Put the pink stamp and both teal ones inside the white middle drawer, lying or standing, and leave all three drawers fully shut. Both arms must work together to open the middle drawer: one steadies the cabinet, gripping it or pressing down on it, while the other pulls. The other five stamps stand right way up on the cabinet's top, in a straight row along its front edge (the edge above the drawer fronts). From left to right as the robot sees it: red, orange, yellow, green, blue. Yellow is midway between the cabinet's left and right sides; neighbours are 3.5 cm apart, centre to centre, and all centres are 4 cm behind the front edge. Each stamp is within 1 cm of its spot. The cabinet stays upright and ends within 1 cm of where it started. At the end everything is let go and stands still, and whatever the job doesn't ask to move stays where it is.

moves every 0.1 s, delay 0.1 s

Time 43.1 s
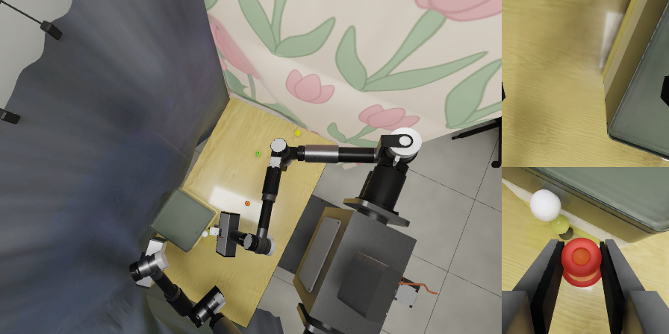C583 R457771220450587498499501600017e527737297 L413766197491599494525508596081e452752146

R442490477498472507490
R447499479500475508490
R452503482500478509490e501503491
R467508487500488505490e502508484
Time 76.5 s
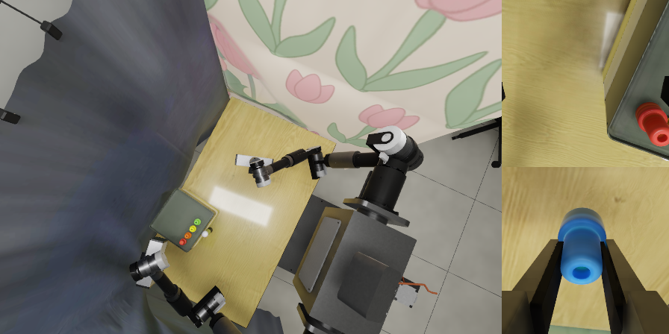C583 R496802292490598519400491497017e568784302 L413766197491599494525508596081e452752146

R466477467505463499490
R471474467502463497490e463471509
R475473467499463494490e463468509
R478470467500463495490
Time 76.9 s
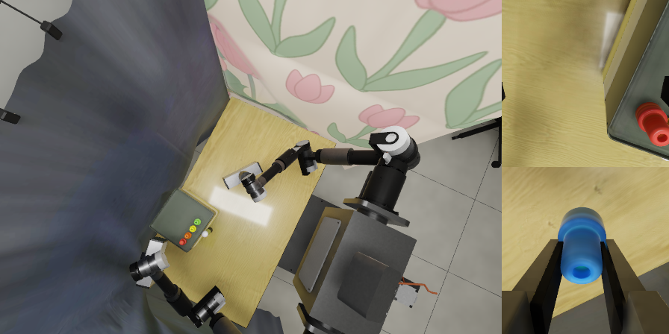C583 R484792277486598514419497442017e553773304 L413766197491599494525508596081e452752146

R480468465499463496490
R482468465499462497490
R483468464499462499490
R481471466498462500490e474464502
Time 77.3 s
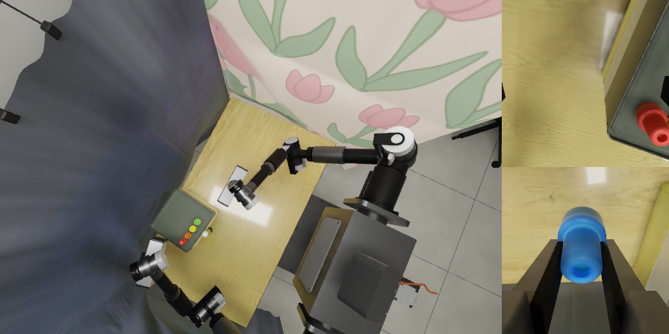C583 R476779261486599503466498406017e540759304 L413766197491599494525508596081e452752146

R480475468498462500490e476463502
R471479467501469503490
R462483462501475506490
R459492465501479507490
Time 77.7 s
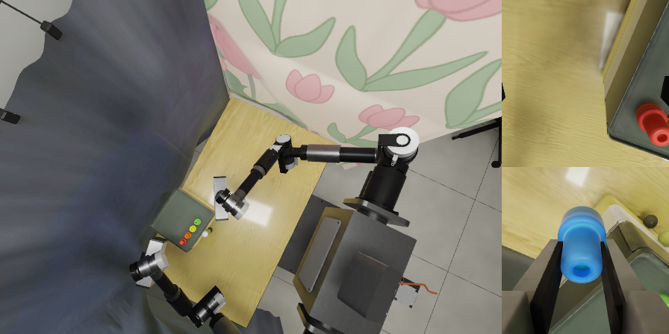C583 R465771248484599495511497401017e532746302 L413766197491599494525508596081e452752146

R458500470502483507490
R470507480502490504490
R482511489501496502490
R492512495
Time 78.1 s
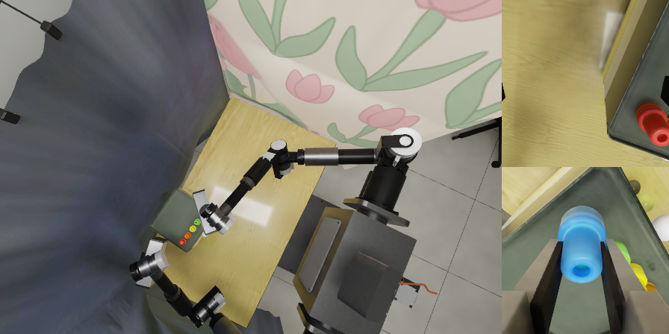C583 R449772236477597493533501406017e527738295 L413766197491599494525508596081e452752146

R499512499
R500507500
hold
hold
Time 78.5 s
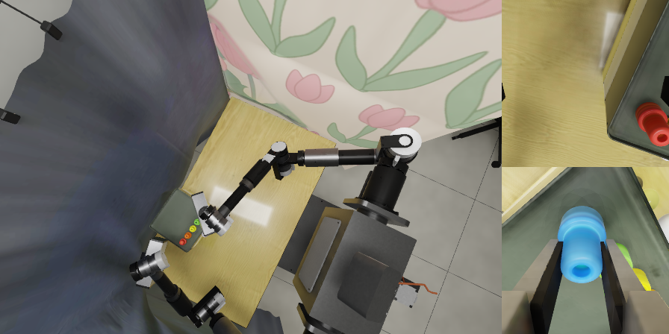C583 R449775235477597493533501406017e527739294 L413766197491599494525508596081e452752146

hold
R500502501
R499503501
R499504501
R500504500
R500502500500500500514
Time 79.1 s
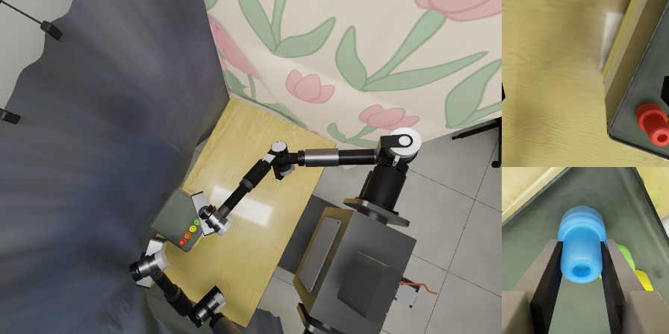C583 R449776235477597493534501406017e527739294 L413766197491599494525508596081e452752146

R500501500500500500514
hold
hold
R502492501
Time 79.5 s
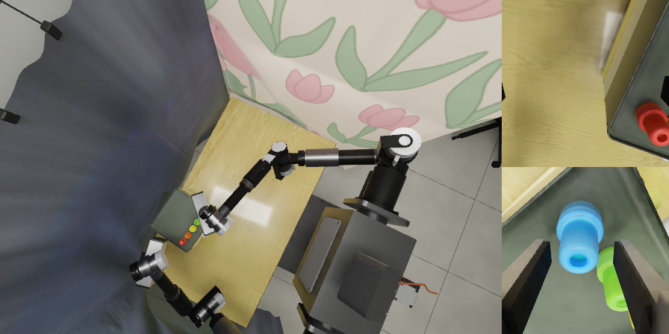C583 R449776235477597493534501406032e527740295 L413766197491599494525508596081e452752146

R504484502
R516485509
R527489515
R530499518
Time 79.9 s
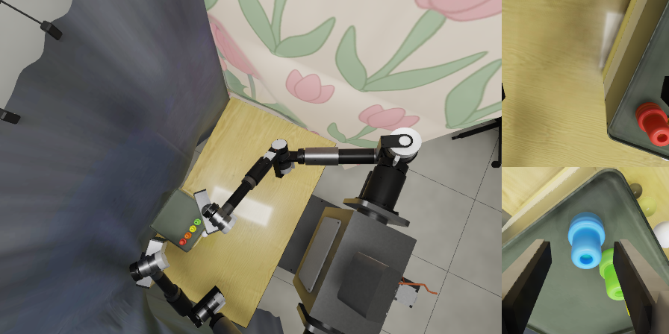C583 R455771239477597493533502406032e529741298 L413766197491599494525508596081e452752146

R531506518
R524507513500500499540
R516505509500500500540
R507502505500500500524
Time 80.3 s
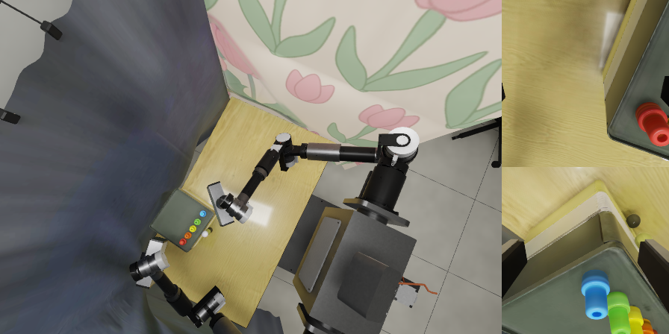C583 R466773245477597493534501406072e533747305 L413766197491599494525508596081e452752146

R502501501500500500511
hold
hold
hold
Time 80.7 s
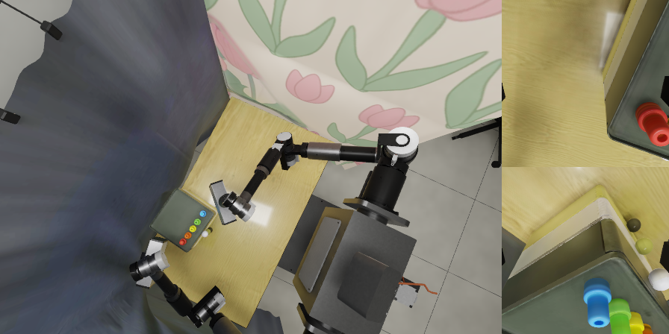C583 R466773245477597493534501406082e534749306 L413766197491599494525508596081e452752146

hold
hold
hold
hold
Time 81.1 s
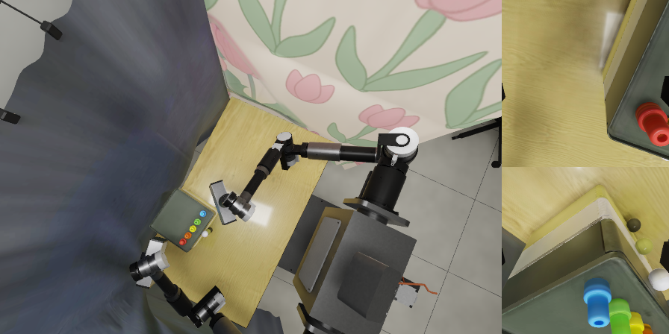C583 R466773245477597493534501406082e534749306 L413766197491599494525508596081e452752146

hold
hold
hold
hold
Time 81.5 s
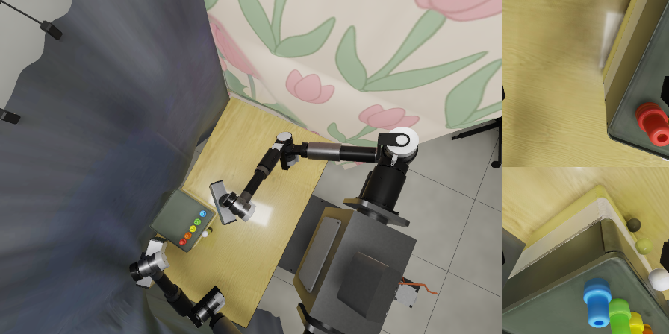C583 R466773245477597493534501406082e534749306 L413766197491599494525508596081e452752146

hold
hold
hold
hold
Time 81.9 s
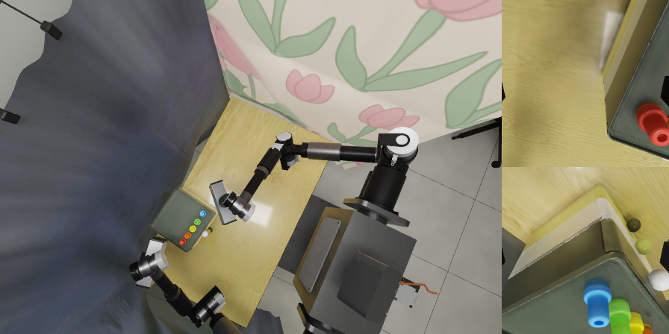C583 R466773245477597493534501406082e534749306 L413766197491599494525508596081e452752146

done
